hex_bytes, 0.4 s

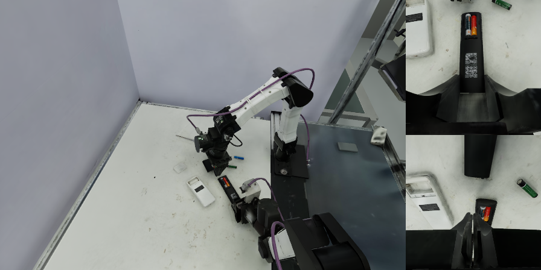R 62 771 522, -12 99 10, 90 7 43, 0. L 140 808 406, -38 38 84, 91 -1 41, 40. Camera 826, 1 73 68, 100 -1 0

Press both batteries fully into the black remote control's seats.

78180280A7FD7FA804FFF7FE80A801800800800C81
